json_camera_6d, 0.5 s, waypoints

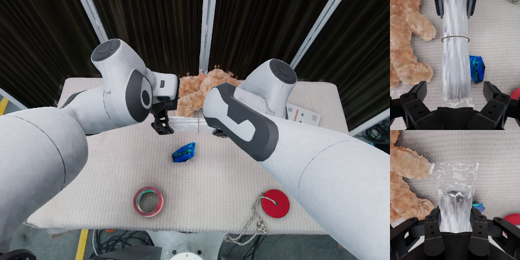R 72 -16 799, -34 33 88, -6 93 -37, 41. L -73 -37 777, 33 39 86, -7 92 -39, 85. Camera 911, 1 -38 -93
{"right": {"position": [0.072, -0.016, 0.799], "rotation": [0.937, 0.184, 0.298, -0.064, 0.926, -0.371], "gripper": 0.041}, "left": {"position": [-0.073, -0.037, 0.777], "rotation": [0.941, -0.066, -0.333, -0.072, 0.920, -0.386], "gripper": 0.085}}

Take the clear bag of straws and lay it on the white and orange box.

{"right": {"position": [0.226, -0.037, 0.810], "rotation": [0.936, 0.103, 0.337, 0.037, 0.923, -0.382], "gripper": 0.001}, "left": {"position": [-0.158, -0.032, 0.707], "rotation": [0.940, -0.072, -0.334, -0.064, 0.923, -0.379], "gripper": 0.085}}
